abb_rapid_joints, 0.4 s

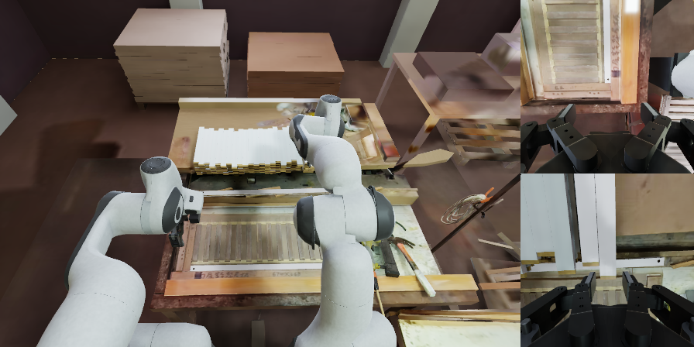R joints 14 28 -22 -88 11 114 -55, 681 -276 252, -1 -1 -100, -1 -100 1, 35. L joints -1 -40 0 -153 0 112 44, 328 225 315, -2 0 -100, -100 0 2, 85. Camera -87 0 1126, 63 -3 -78, -3 -100 2
T_ROB_R: MoveAbsJ [14.1,27.9,-22.2,-88.5,10.8,113.7,-54.5], vmax, fine, tool0;
T_ROB_R: g_MoveTo 35.1;
T_ROB_L: MoveAbsJ [-0.8,-40.2,-0.3,-152.8,0.2,111.6,44.1], vmax, fine, tool0;
T_ROB_L: g_MoveTo 85.0;

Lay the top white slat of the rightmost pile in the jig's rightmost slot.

T_ROB_R: MoveAbsJ [13.9,29.1,-22.0,-88.3,11.3,114.8,-54.8], vmax, fine, tool0;
T_ROB_R: g_MoveTo 34.9;
